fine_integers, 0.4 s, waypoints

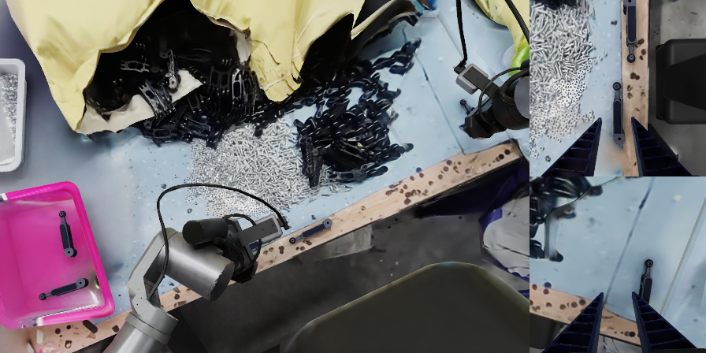R 301 -497 70, 24 9 -97, 32 -95 0, 38. L 257 30 63, 0 -37 -93, -100 0 0, 40. Camera 185 28 1095, 18 -8 -98, -42 -91 0
30137,-49699,6990,-30297,-4980,-3945,3819,25677,2993,6295,20133,-20147,3941,3951

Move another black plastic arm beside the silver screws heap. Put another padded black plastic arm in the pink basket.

30678,-54597,5820,-30735,-3147,-3994,3882,25663,2964,6254,20147,-20132,3912,4081
